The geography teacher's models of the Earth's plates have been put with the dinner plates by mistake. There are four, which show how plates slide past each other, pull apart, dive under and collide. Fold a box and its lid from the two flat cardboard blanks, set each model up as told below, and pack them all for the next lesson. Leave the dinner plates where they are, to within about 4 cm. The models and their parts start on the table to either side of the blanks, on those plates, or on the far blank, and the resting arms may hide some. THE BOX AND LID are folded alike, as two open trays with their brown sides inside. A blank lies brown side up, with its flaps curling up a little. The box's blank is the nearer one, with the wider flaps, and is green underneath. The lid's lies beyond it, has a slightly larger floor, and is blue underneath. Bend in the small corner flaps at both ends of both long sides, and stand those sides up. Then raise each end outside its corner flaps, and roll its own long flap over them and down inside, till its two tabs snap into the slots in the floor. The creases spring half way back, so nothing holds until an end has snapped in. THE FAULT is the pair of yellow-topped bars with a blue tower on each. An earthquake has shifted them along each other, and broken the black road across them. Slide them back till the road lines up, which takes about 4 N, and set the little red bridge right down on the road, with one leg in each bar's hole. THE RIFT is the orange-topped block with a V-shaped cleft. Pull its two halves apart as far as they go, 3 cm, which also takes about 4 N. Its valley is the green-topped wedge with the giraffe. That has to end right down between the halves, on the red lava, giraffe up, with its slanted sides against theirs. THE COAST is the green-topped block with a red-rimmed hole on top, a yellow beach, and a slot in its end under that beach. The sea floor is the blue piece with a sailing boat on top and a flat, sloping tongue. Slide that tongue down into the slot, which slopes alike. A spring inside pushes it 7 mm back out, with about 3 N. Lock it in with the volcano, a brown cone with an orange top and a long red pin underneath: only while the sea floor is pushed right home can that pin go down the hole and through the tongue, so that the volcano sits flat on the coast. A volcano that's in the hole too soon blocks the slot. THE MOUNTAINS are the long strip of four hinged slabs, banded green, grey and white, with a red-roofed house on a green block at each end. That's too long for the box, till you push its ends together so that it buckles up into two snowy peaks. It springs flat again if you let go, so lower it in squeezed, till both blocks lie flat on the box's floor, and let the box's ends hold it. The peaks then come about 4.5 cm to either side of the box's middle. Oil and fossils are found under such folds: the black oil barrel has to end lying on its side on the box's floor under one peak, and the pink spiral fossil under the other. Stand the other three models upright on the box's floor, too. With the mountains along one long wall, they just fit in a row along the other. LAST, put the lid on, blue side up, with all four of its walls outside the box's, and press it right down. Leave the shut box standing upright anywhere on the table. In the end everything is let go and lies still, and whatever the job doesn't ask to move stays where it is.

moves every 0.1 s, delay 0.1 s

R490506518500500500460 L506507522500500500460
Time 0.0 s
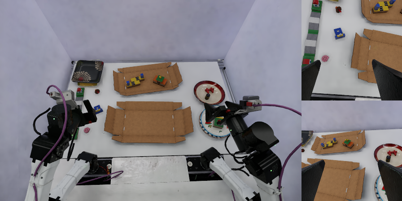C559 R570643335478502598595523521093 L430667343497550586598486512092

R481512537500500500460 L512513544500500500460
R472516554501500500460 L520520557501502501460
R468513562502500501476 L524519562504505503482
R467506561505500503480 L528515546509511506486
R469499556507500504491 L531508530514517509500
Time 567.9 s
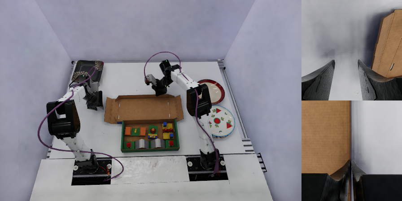C559 R515731403440580491500511599002 L425735382519595524598480503041

L514500500500501491500
L518497500500501483500
L520493501501500477500
L521489501501500472500
L520485501501500470500
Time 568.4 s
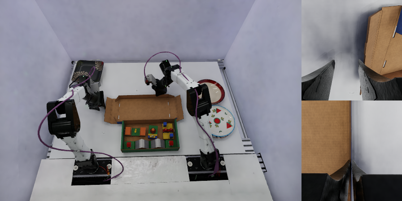C559 R515731403440580491500511599002 L430735382533592524594466502041

L523482500501501469500
L527478500501502469500
L530476501501502471500
L530476501501502474500
L530477502501502478500
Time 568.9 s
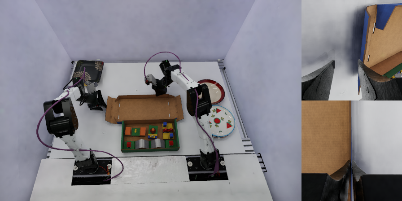C559 R515731403440580491500511599002 L435731382556579525581441503041

L528479502501501481500
L528483502500500485500
L530486502500500487500
L531490502500500490500
L530493501500500491500
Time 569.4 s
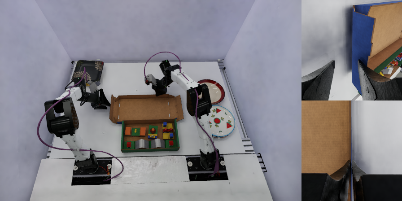C559 R515731403440580491500511599002 L442729383565572525574432502041

L528493501501500492500
L526493501501500493500
L525492501501500494500
L523492501501500496500
L521492501501500497500
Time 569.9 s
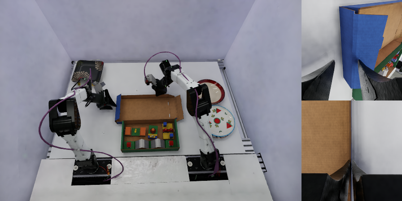C559 R515731403440580491500511599002 L450730383568569525571429503041

L518491501
L513490501
L512490500502500499500
L512490500
L511490500502500501500
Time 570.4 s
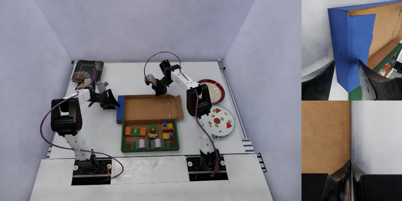C559 R515731403440580491500511599002 L454730383569568524570429503041

L512489500
L512488501
L510488501502499501500
L507488501
L507488501
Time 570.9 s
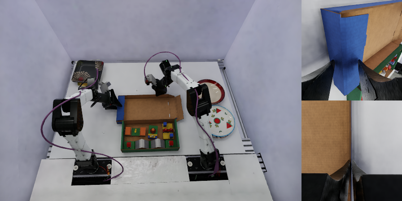C559 R515731403440580491500511599002 L457730383567571524572431504041

L507488501
L507488501503500499500
L506488501503501498500
L507488501503501498500
L507488501503501498500
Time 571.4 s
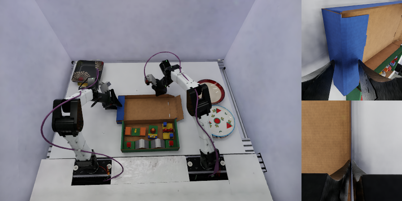C559 R515731403440580491500511599002 L457730383566571524573431504041

L507487501503501498500
L507487501503501498500
L507487501503501498500
L507488501503501498500
L507487501503501498500
L506488501503501498500
L506488501503501498500
L506488501503501497500
L506488501503501497500
L506488501503501497500
L506488501503501497500
L506488500503501497500
L506488500503501497500
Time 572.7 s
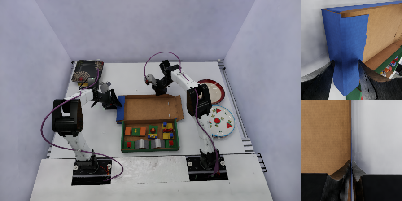C559 R515731403440580491500511599002 L457730383565572525573432504041

L506489501502501497500
L506491501501501497500
L506492501501501497500
L506492501501501497500
L506492501501501497500
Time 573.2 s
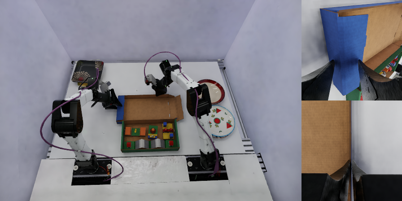C559 R515731403440580491500511599002 L457729383565572525573432503042

L505495501501501499489
L504497501501501502489
L503499500501501504491
L503500500501502505500
L504502500500502509500
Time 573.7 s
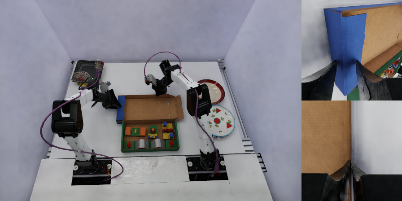C559 R515731403440580491500511599002 L456730383562574526576436503032

L505504501500501514500
L505505501494503517500
L505507501488504519500
L504508501482505518500
L503511500479506518500
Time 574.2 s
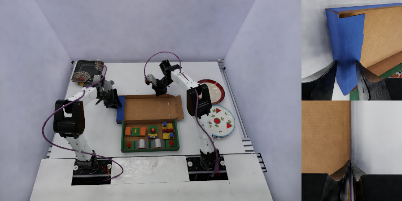C559 R515731403440580491500511599002 L457731384546587519588453504032

R500501498 L502512499479506517500
R499501498 L502513498479506518500
R499501498 L501513497479506518500
R499501498 L501514497478506519500
R500501498 L501514496478506519500
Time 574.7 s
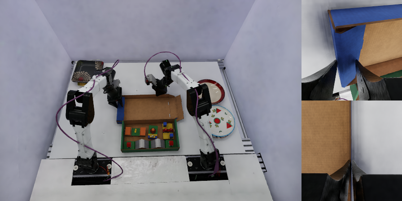C559 R515731403440580491500511599002 L458733384526596494596474506032

R500501498 L500515496478505519500
R499501498 L500513495484503514500
R499502498 L500511495489501509500
R499501498 L500510495494500504500
R499501498 L500510496495499502500
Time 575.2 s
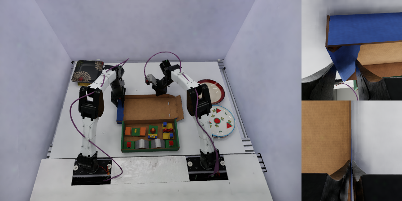C559 R515731403440580491500511599002 L458735384511597479599490503032

R500501498 L500510496495499502500
R500501498 L500510496495499502500
R499501498 L500510496495499502500
R499501498 L500510496495499502500
R499501498 L500510496495499502500
R499501498 L500510496495499502500
R499501498 L497509496496500503468
R499501498 L494507496497500503468
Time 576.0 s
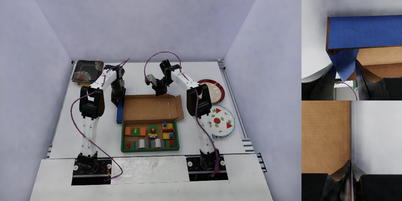C559 R515731403440580491500511599002 L457736384509597477600492504027

R499501498 L496504497498500502478
R499501497 L499504498498500500492
R499501497 L496503498498500501492
R498501497 L495503499499500501492
R498501497 L496503499
R499501498 L496504499
R499501497 L496503499
R498501497 L496503499
R498501497 L496504499
R498501497 L496504499
R499501498 L496504499
R499501497 L496504499
R499500499499500500522 L498501500499500503492
R500498500500500500522 L500499500500500504492
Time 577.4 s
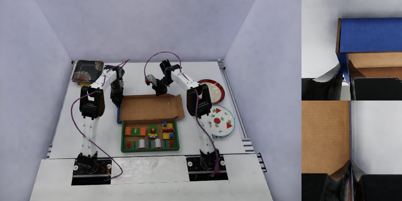C559 R516731403441580491499510599004 L455736383505597476600496505008

R500481500500500500519 L500499500500500504492
R501458502 L497499499499500504492
R503443502502503500500 L493498499499500503492
R505438500502506499500 L491498500499500503492
R514454486497515494500 L498496501499501503492
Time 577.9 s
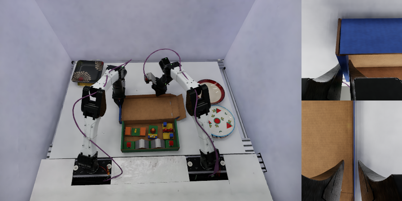C559 R515724403441580490499512599024 L458737384505597476600496505008

R522465475493523489500 L506494504499501503492
R528469469493530486500 L511498505499502503492
R530468470495534484500 L512502503499502503492
R531470472498537484500 L504502500498501503492
R532474476500539484500 L498502499498500503492
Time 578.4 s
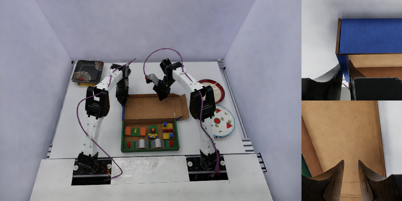C559 R523720388453588489530527591024 L464737386504597477600497502008

R534479476501540485500 L494502500498499503492
R534480477502541485500 L493502499
R534481477504542486500 L493502499
R533481476506543487500 L492502499
R533482475508543488500 L492502499
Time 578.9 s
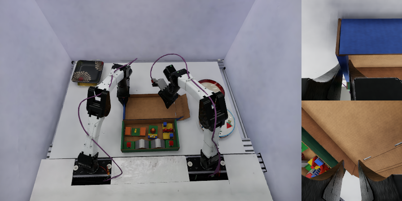C559 R534718371470595497571524567024 L464737386504597476600497503008

R534482475509544488500 L492502499
R535484475511544489500 L492502499
R536485474512544490500 L492502499
R538487471513544490500 L492502499
R539487470514545490500 L493502499
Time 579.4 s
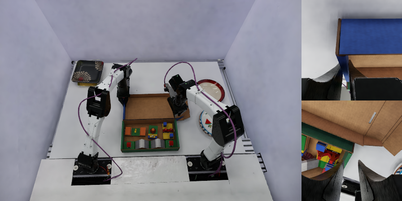C559 R545715354487599509596511528024 L464737386504597476600497503008

R529489484513534493500 L493502499
R520491497511523495500 L493502499
R513493507509513496500 L493502499
R511497508507508496500 L494502499
R510497507507506496500 L494502499
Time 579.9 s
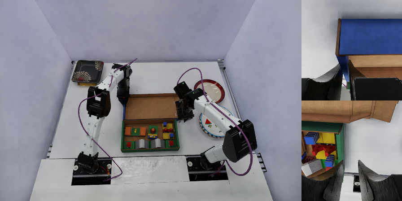C559 R549713348494598517600505503024 L464737386503597476600497503008

R510497507506505496500 L495502498
R509497507506504496500 L495502498
R509497507506503497500 L496502498
R509497507506503497500 L496502498
R509497506506503497500 L496502498
R509497506506503496500 L495502498
R509497506506503497500 L495502498
R509497507506503497500 L495502498
R509497506506503497500 L496502498
R509497506506503497500 L496502498
R509497506506503497500 L496502498
R509497507506503497500 L495502498
R509497506506503497500 L495502498
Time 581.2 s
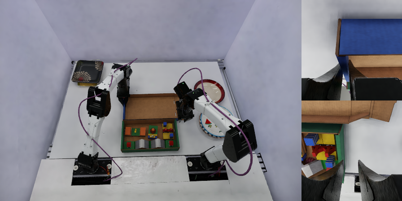C559 R549714348495598517600505502024 L464737386503597476600497503008

R508496507506503497500 L495502498
R507495507506503498500 L496502498
R507495507506503498500 L496502498
R507495506506502498500 L496502498
R506495506506502498500 L495502498
R506495506506502498500 L495502498
R506495506506502498500 L495502498
R510510507506502498476 L498502499500500501492
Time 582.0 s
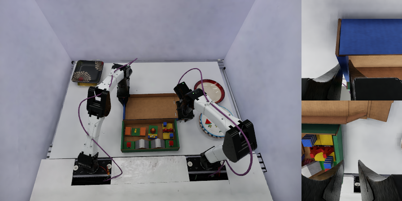C559 R550714348496598518600503501024 L464737386503597476600497503008

R514524509506502499476 L500502500
R514525509506502499486
R510525513507502499500 L499502501
R504524517509501500500 L498502501
R502527520508500500500 L498502501
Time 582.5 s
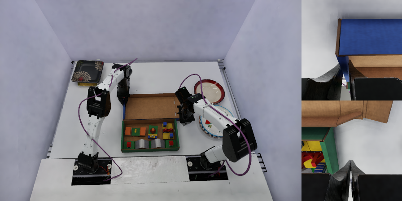C559 R553723346498599516600502500000 L464737386503597476600497503008

R503528521507501499500 L498502501
R502517531507501499500 L498502501
R501507539508501500500 L498502501
R500499544508501500500 L498502501
R496492548508500500500 L498502501
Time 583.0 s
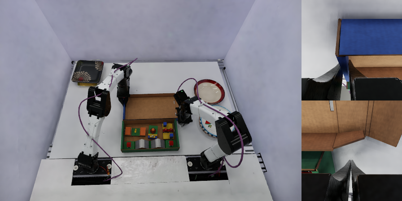C559 R553734350499599515600501499000 L464737386503597476600497503008

R490488549509500501500 L498501501
R488488545509500501500 L498502501
R496478539508500501500 L499502501
R503466536508501500500 L499502501
R508459541508501500500 L499502501
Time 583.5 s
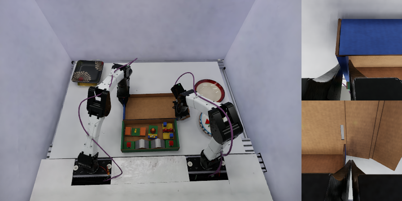C559 R549731362498598518600502500000 L464737386503597476600498503008

R510460544507501500500 L499502501
R510473546506500499500 L499502501
R509485546504499498500 L499501501
R507492543504499498500 L499501501
R505491547505499499500 L499502501
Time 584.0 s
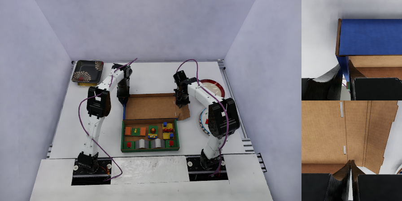C559 R550723376497597523600503499000 L464737386503597476600498503008

R505489551507500500500 L499502501
R505486551507500500500 L499502501
R506487552508500500500 L499502501
R506487551507500499500 L499502501
R506488548507500499500 L499502501
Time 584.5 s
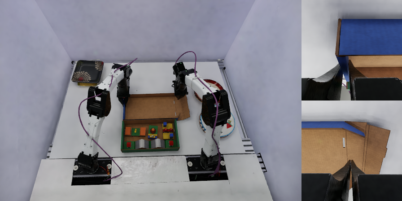C559 R549724394497596526600503500000 L464737386503597476600498503008

R506490550507500499500 L498502501
R507493550506500499500 L499501501
R508493540505500499500 L499502501
R509505527503500499500
R510516514501500499500 L499502501
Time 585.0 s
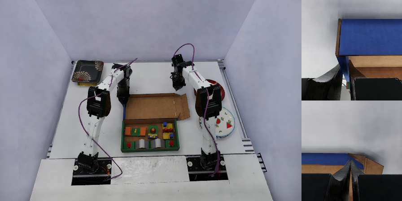C559 R548726409497596529600503500000 L464737386503597476600498503008

R508515502499500499500 L499502501
R507515495498501499500 L499501501
R507509484497501499500 L498502501
R505503478497501500500 L499502501
R500495478 L499502501
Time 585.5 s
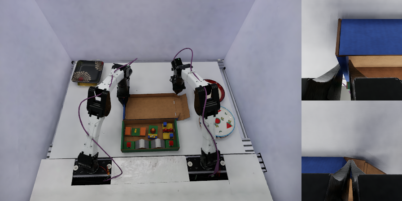C559 R550735404499598520600501501000 L464737386503597476600498503008

R494485480503501501500
R495467488506501501500 L499501501
R497457497507501501500 L499502501
R502451505508502502500 L499502501
R505455507508502501500 L499502501
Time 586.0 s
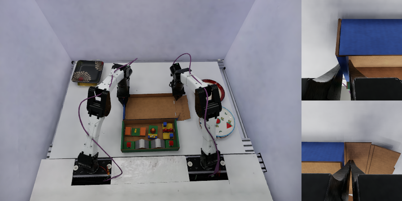C559 R549733396499599516600501501000 L464737386503597476600498503008

R505455509508502502500 L499502501
R506456510509502502500 L499502501
R506456510509502502500 L499502501
R506456510509502501500 L499502501
R506457511509502501500 L499502501
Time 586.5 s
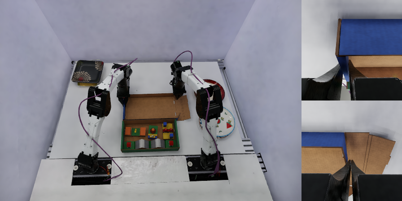C559 R549728395499599515600501501000 L464737386503597476600498503008

R506458511509502501500 L499502501
R507460510509502501500 L499501501
R508460509509502501500 L499502501
R508462510509502501500 L499502501
R507464511509502501500 L499502501
